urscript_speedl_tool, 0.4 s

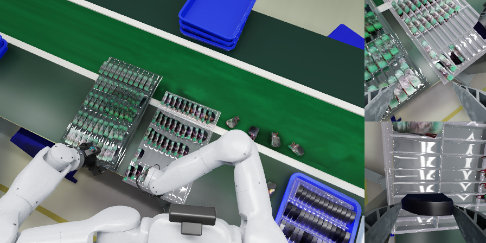R -64 1168 141, 5 99 15, 39 -15 91, 65. L -328 1053 219, 36 91 23, 55 0 -84, 82. Camera 1258, 1 94 35, 100 -1 0

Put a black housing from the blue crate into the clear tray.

speedl(in_tool([0.002, -0.010, 0.043, 0.00, 0.00, 0.01]), a=5) # right
rq_move(102) # right
speedl(in_tool([0.000, 0.000, 0.000, 0.00, 0.00, 0.00]), a=5) # left
rq_move(0) # left
